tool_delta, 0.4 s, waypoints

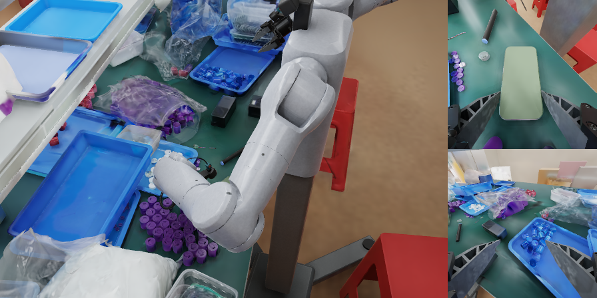R 128 830 1457, -81 56 -18, -20 1 98, 82. L -33 1005 842, 36 85 39, 73 0 -68, 74. Camera 1024, 0 68 73, 100 0 0

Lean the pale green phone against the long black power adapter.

R544456549518486468463 L548490445495504491460
